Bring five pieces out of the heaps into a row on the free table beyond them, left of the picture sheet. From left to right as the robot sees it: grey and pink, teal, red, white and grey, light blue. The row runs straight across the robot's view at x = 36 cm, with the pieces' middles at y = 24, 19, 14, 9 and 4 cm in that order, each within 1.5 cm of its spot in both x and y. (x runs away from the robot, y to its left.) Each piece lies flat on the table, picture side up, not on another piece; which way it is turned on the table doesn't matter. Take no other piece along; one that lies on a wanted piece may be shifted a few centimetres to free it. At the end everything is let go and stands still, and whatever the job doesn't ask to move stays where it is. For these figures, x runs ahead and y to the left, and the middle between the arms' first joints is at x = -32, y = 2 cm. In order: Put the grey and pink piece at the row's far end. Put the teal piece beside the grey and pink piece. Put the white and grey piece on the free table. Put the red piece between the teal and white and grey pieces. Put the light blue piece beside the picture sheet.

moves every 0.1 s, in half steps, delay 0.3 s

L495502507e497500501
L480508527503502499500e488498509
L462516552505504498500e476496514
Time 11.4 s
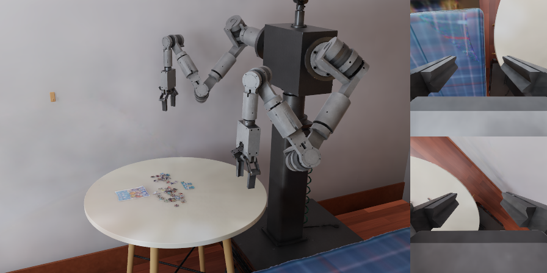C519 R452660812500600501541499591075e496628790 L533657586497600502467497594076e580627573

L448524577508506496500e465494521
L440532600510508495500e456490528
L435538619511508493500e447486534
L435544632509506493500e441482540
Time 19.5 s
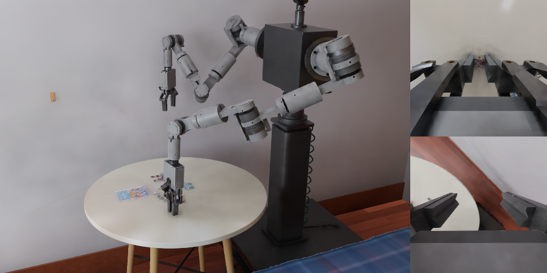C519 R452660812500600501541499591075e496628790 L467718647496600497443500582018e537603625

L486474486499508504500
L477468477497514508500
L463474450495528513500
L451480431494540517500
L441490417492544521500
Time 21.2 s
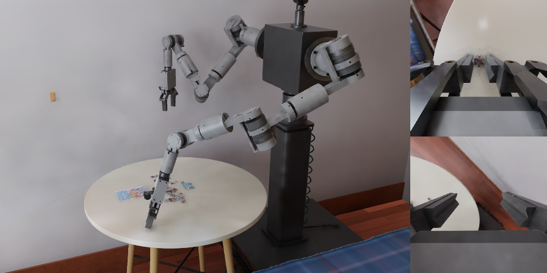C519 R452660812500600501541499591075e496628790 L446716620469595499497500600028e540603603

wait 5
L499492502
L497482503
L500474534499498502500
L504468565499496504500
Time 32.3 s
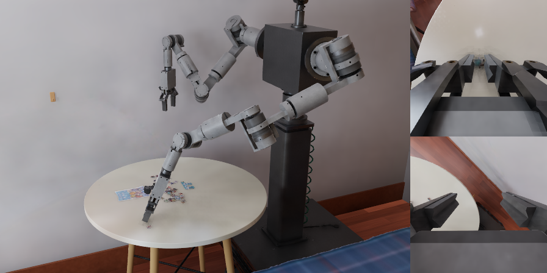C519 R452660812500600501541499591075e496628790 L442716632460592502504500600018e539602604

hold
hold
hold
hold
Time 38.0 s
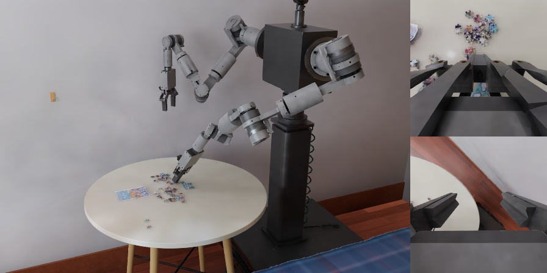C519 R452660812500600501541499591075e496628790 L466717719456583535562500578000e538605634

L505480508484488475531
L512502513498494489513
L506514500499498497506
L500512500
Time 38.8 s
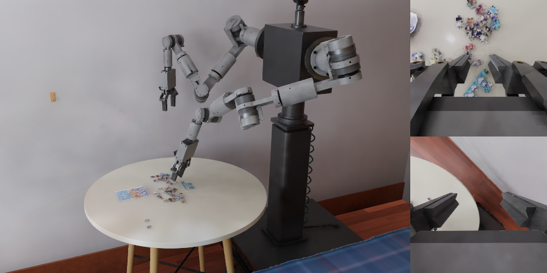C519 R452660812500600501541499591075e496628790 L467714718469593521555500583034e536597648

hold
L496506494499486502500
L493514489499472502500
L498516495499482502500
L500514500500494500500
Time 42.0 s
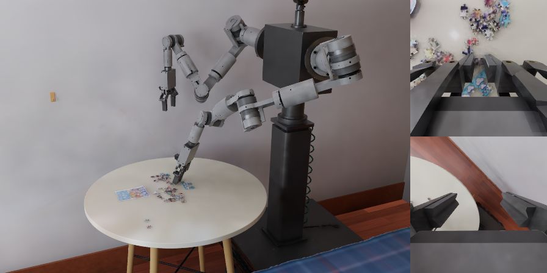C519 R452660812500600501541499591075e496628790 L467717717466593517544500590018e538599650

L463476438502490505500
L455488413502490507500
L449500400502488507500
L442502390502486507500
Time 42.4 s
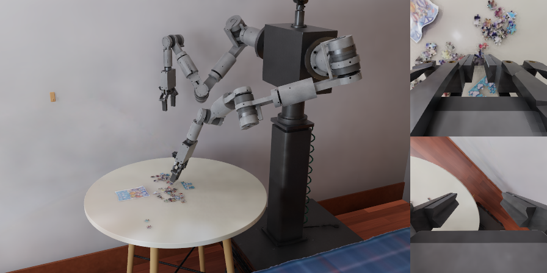C519 R452660812500600501541499591075e496628790 L462712708463592515539501592018e534596641

L437500386504484508500
L436500385503484510500
L441500389503484510500
L446500397504486508500
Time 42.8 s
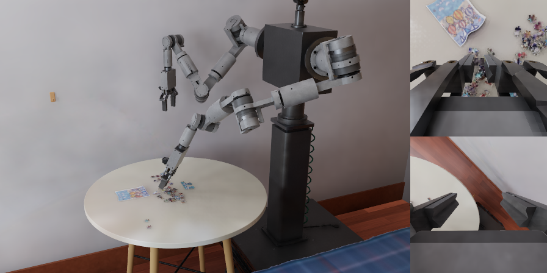C519 R452660812500600501541499591075e496628790 L450711686456589513530501595018e533595627

L452502404502488507500
L462508422501490504500
L470514438501492504500
L484520469501494503500
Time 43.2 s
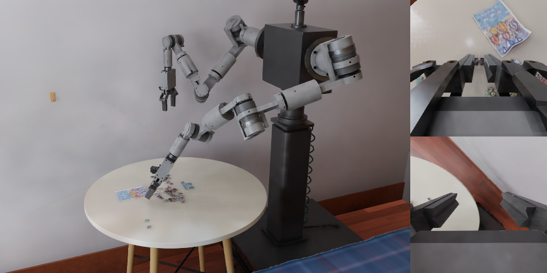C519 R452660812500600501541499591075e496628790 L438711664450586510520500598018e534597618

L496524492
L501520503
L501516503
L501508503500500500517
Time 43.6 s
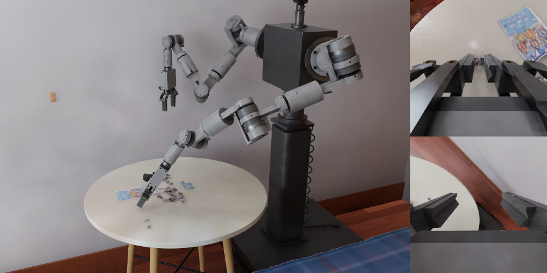C519 R452660812500600501541499591075e496628790 L434714656448585508515500599018e535599616

L502502501500500500517
L500500500500500500513
hold
hold
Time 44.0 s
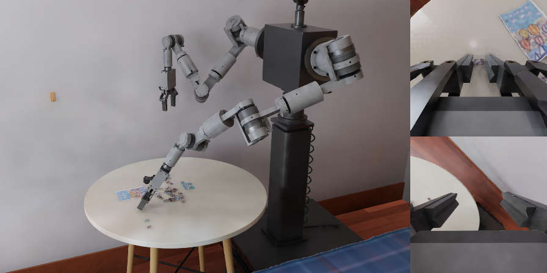C519 R452660812500600501541499591075e496628790 L434716656447585508515500599032e536601618

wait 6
L499490502
L499480504500502500500
L514474531501512498500
L528468557499520497500
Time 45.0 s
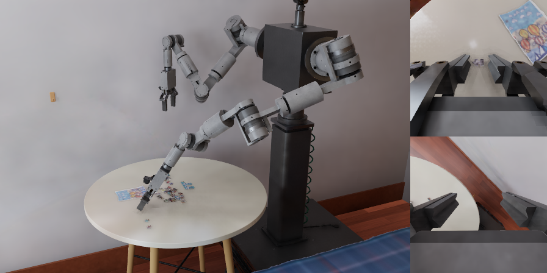C519 R452660812500600501541499591075e496628790 L434716657448585508515500599034e535600617

L542470588498530495500
L553476611496536494500
L555486622496538492500
L556492627496542492500
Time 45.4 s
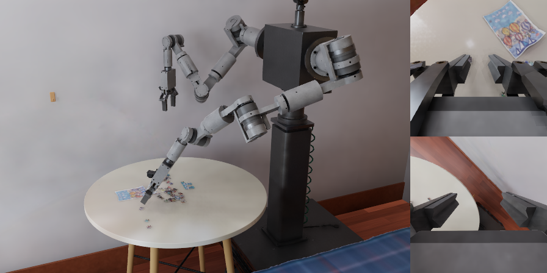C519 R452660812500600501541499591075e496628790 L440711667452586514530501595034e534596617

L555496618498536493500
L554500609498532493500
L543508582500524494500
L531514560499516496500
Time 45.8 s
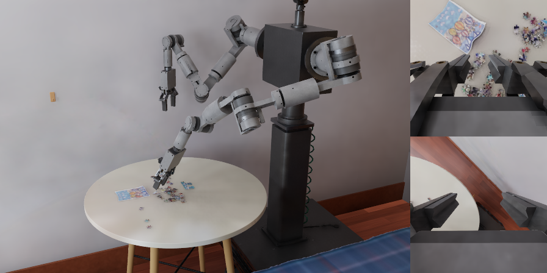C519 R452660812500600501541499591075e496628790 L452709693462589525557501582034e532593625

L514516531501508498500
L506518513
L503516503
L500512500
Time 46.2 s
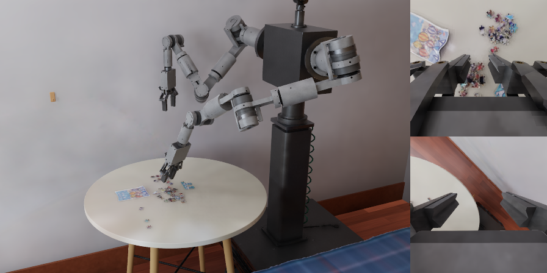C519 R452660812500600501541499591075e496628790 L458711707469590529568500573034e533595634

L502506501
hold
hold
hold
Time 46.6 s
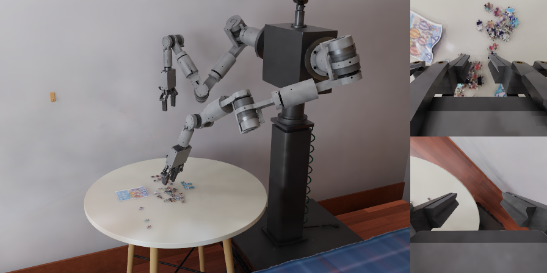C519 R452660812500600501541499591075e496628790 L458713706468590529568500574034e534597636

L500508500500500500478
L500514500498500499478
L502516501500500500474
L503512503500500500492
L502510501
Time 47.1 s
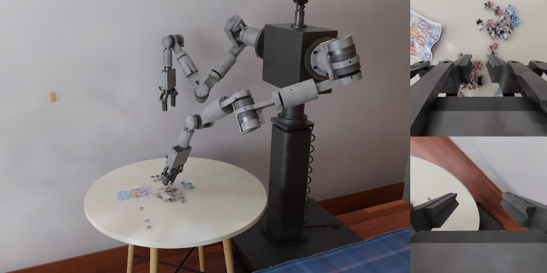C519 R452660812500600501541499591075e496628790 L458714706468590529568500574009e534598636

L498508499
L500506500
L502504501
L504504501500496500500
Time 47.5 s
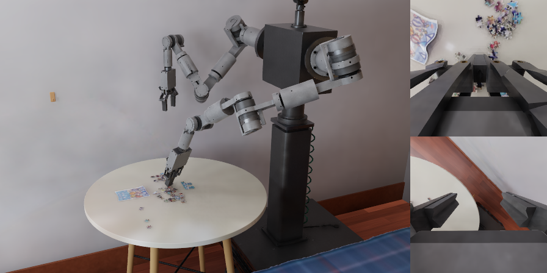C519 R452660812500600501541499591075e496628790 L458716707468590529568500574000e535599638

L504504499500490500500
L512502507499476502500
L519502511499462502500
L522502510497454501500
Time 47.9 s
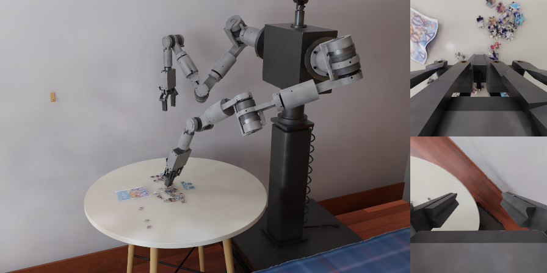C519 R452660812500600501541499591075e496628790 L457717707467590528564500577000e535599639

L521502508497446501500
L518502509497458501500
L512502507498470499500
L508502503500484500500
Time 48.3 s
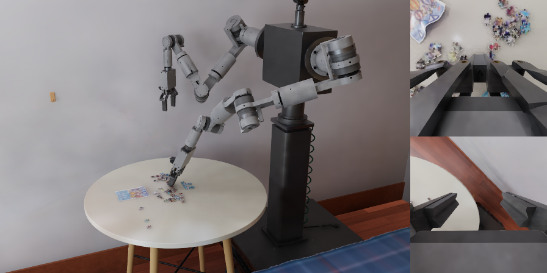C519 R452660812500600501541499591075e496628790 L461717709459590514531499595000e535598644

hold
hold
hold
hold
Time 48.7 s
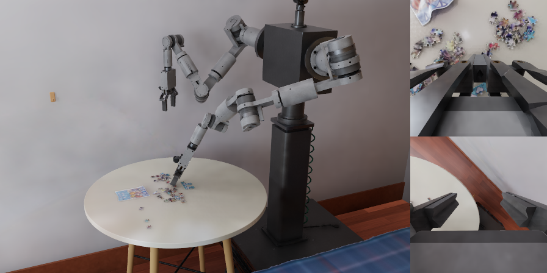C519 R452660812500600501541499591075e496628790 L463717710457590508519500598000e537599649

L500492500
L498484499501502498500
L500476500496534492516
L501470498494562487516
L503476497495562485532
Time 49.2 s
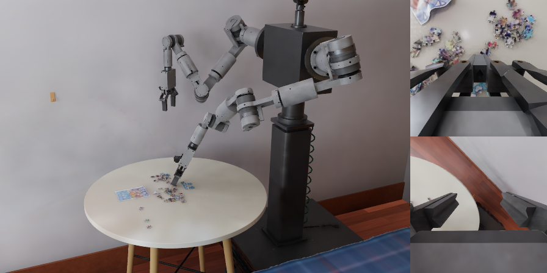C519 R452660812500600501541499591075e496628790 L465717710458590509519500598000e536598648

L509490499495560483520
L506504500500532489512
L504512506501506496500
L501512503
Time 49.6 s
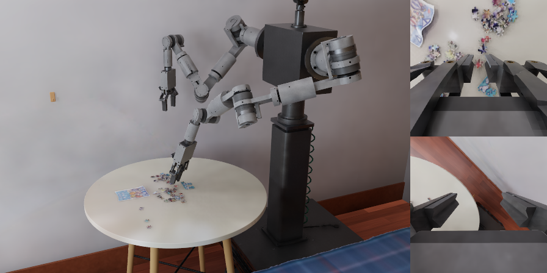C519 R452660812500600501541499591075e496628790 L465712709474595519563502577031e534595644

L500508500
hold
hold
hold
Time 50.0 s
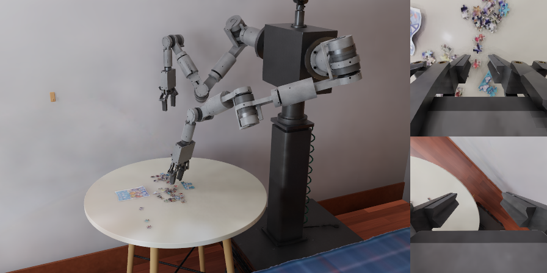C519 R452660812500600501541499591075e496628790 L466714710477595521565500576032e535596646

hold
L498504495500508500500
L497512490500514500500
L498514493501506498500
L499514497501502498500
L501512503
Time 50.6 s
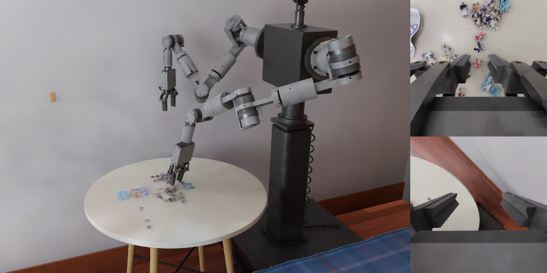C519 R452660812500600501541499591075e496628790 L465716709477595521570501571032e536598646

L501510503
L502506501
L500504500
L498502499500500500495
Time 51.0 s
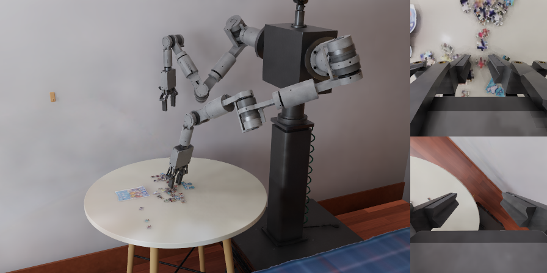C519 R452660812500600501541499591075e496628790 L464718708478595522571500571032e538600648

L500500500500500500495e496496494
L500500500500500500495e495494492
L500500500500500500495
L502500501500500500495
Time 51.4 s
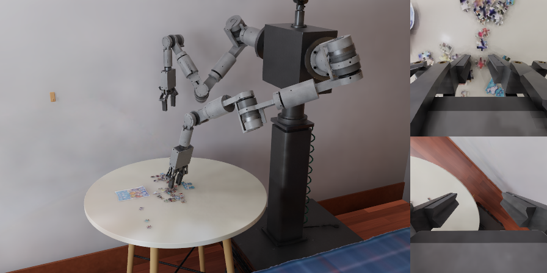C519 R452660812500600501541499591075e496628790 L464718708478595522570500571028e538601649

L502500501500500500495
L508500507502502501495
L503498503502500501495
L501498498500500500495
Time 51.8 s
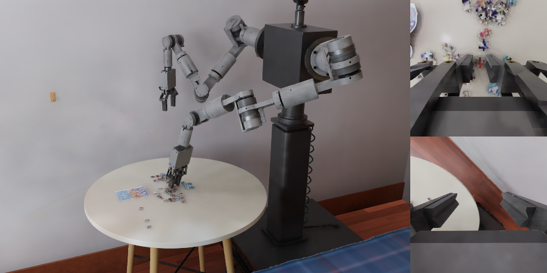C519 R452660812500600501541499591075e496628790 L464718708478595522570500571021e538600649

L500498500500500500495
L500500500500500500495
L500500500500500500495
L500500500500500500509
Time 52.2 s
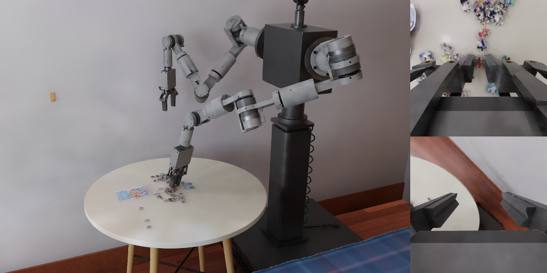C519 R452660812500600501541499591075e496628790 L465718708478595522570500571018e537600647

hold
hold
hold
L499494497
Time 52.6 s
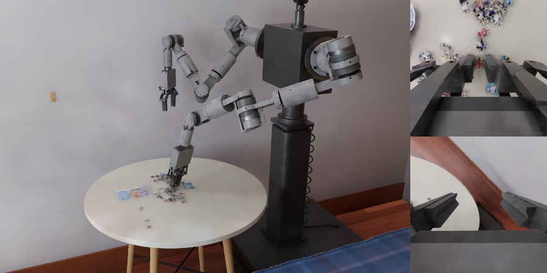C519 R452660812500600501541499591075e496628790 L465718708478595522570500571018e537599647

L499486496
L495478490500496500500
L488470481499494502500
L480472463499490504500
L473476445501486504500
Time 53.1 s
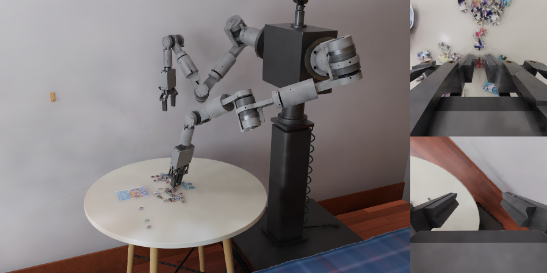C519 R452660812500600501541499591075e496628790 L466716708478595523569499572018e535597644

L467486426502480505500
L461494415502476505500
L458500404502474507500
L459504398502470507500
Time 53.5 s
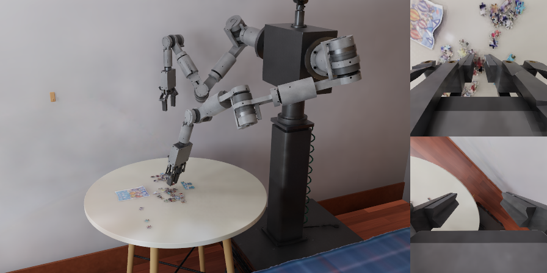C519 R452660812500600501541499591075e496628790 L461711697473594520560500580018e532592634

L455502390502470507500
L453500391502470507500
L454500394502470507500
L456500399502470507500
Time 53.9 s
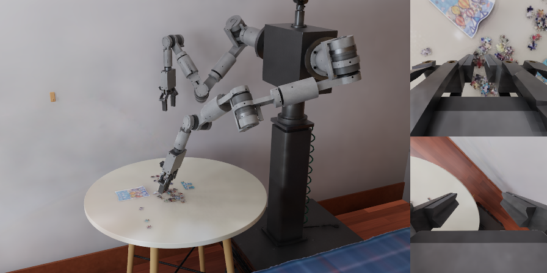C519 R452660812500600501541499591075e496628790 L451711676465592515541501591018e531590621

L461500409502474507500
L464500417502478505500
L474508437501482503500
L480514456501484503500
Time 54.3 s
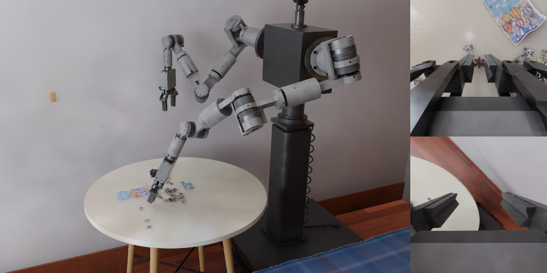C519 R452660812500600501541499591075e496628790 L442711655457590508521501598018e532591613

L490520479501492503500
L497524490
L499518496
L503514499
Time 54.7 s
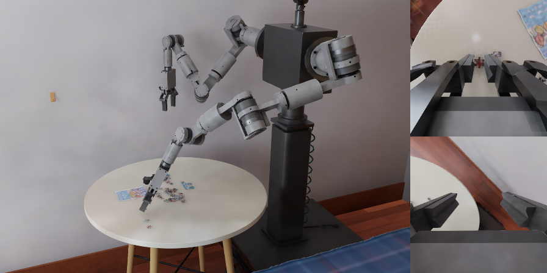C519 R452660812500600501541499591075e496628790 L437713644455589504510500600018e533593611

L500508500500500500514
L500504500500500500508
hold
hold
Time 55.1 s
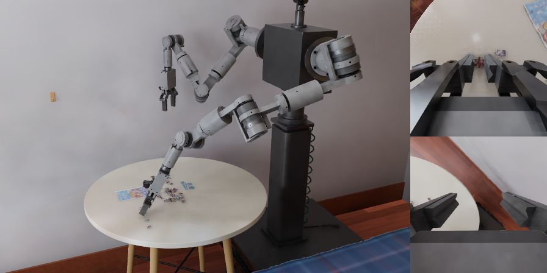C519 R452660812500600501541499591075e496628790 L437716644454589504509500600021e534596613

hold
hold
hold
hold
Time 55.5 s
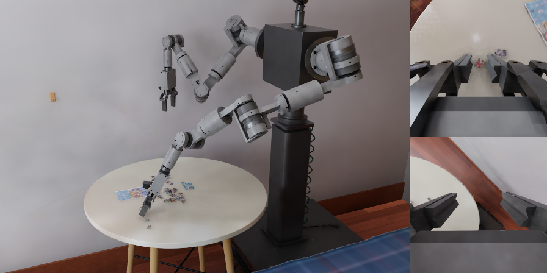C519 R452660812500600501541499591075e498629788 L437716644454589504509500600027e534595611

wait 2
R500512483501494504500 L501486496
R498524465500488506500 L503474492
R498548429500478511489 L523452479500496500500
R497564403501470515489 L541436468500494500500
R501580375499460519470 L562426452498496499500
R500590360498454523479 L579424442499492497500
R503594352497452525474e628546521 L585426435498492499500
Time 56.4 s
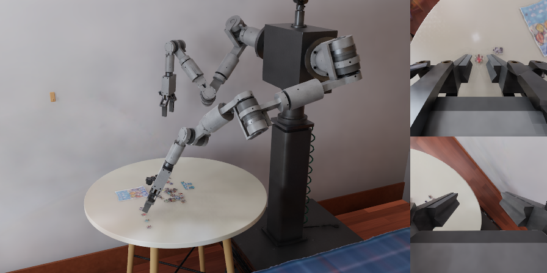C519 R451669799491600501528502596064e511633784 L443708641455589504507499600027e535588601

R502592349499452525489e606548547 L590430435498490499500
R503590363502454524492 L585452437499490497500
R502582367501458522500 L578470443499492497500
R502564390500466517500e525524543 L559486460
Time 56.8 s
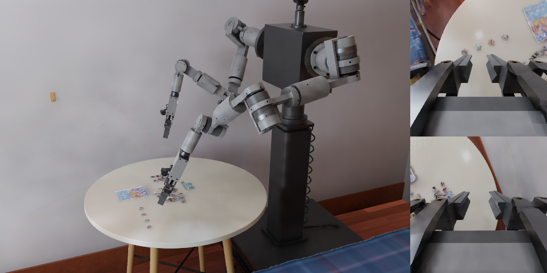C519 R450688769473596494493504600029e536640783 L463694629457590500500500600027e541578580

R500548413499470515500e503524544 L538496471500496500500
R498526452500482511500 L518500485
R499510478501492504500 L506500496
R499502491e482510521
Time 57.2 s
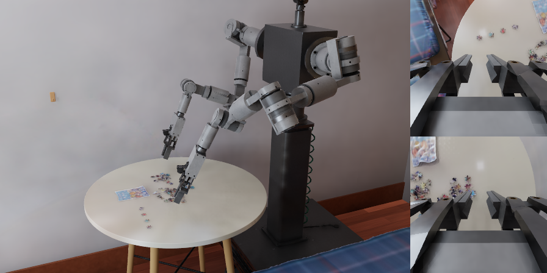C519 R450701744463591485466502594028e545645790 L475689620458591498496500600027e549574568

Re482510521
hold
hold
hold
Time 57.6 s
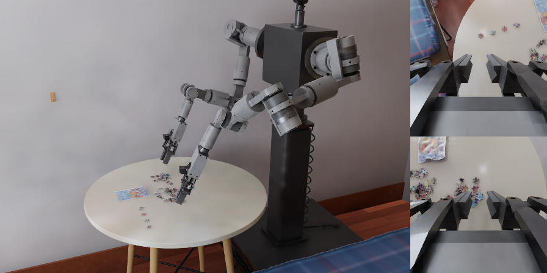C519 R450703741461591483463501593028e544647794 L475689620458591498495500600027e550575566

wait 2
R494508498
R488516493
R486528493e467512531
R486534493e460516541
R489536500
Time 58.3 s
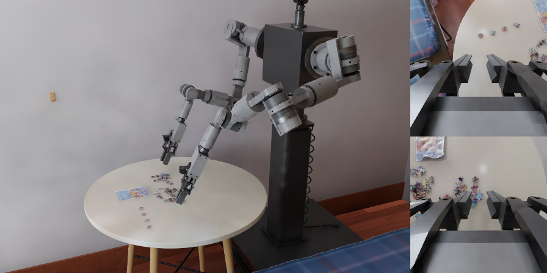C519 R450705740462591484462501593028e542647796 L475689620458591498495500600027e550575566

R497536501
R501528503e483510530
R501520503e475510533
R497508503
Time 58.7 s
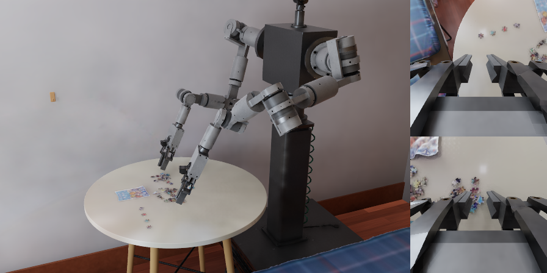C519 R447712739461591484462501593028e537649801 L475689620458591498495500600027e550575566

hold
hold
hold
R498506499
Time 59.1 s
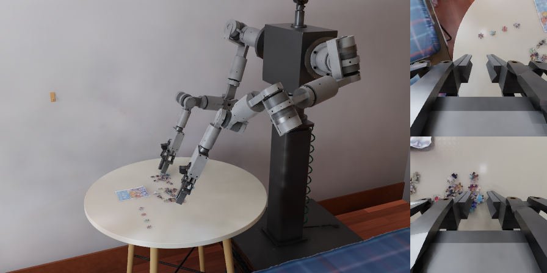C519 R448714740461591484463501593028e535650804 L475689620458591498495500600027e550575566

R499514497
R498514499
R500512500e479504522
R500508500e476504525
R497504503
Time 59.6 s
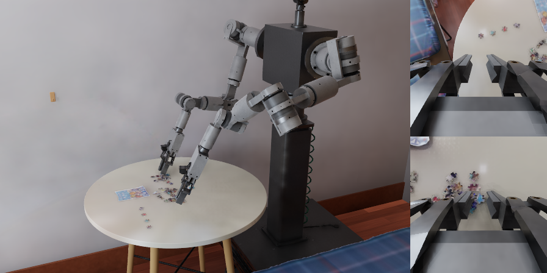C519 R447716739461591484463501593028e534651805 L475689620458591498495500600027e550575566

R500502500502498501495
R500500500500500500495
R500500500500500500495
R500500500500500500495
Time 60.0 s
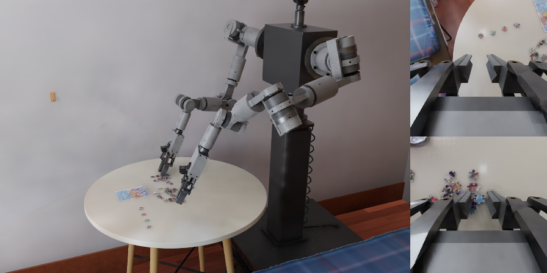C519 R447718739461591484462501593027e532651808 L475689620458591498495500600027e550575566

R500500500500500500495
R500500500500500500495
R500500500500500500495
R500500500500500500495
